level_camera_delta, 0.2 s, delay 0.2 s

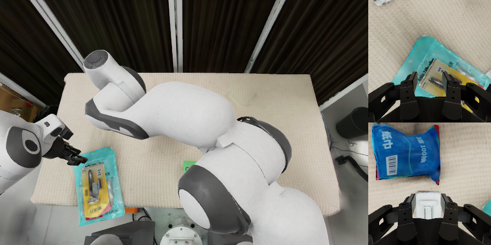R -233 780 361, 1 100 0, -19 0 -98, 42. L -384 748 168, 27 96 -3, 73 -22 -64, 42. Camera 873, -1 93 37, 100 1 0

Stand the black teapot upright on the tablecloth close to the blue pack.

R561490483500500501494 L500500500500500500500
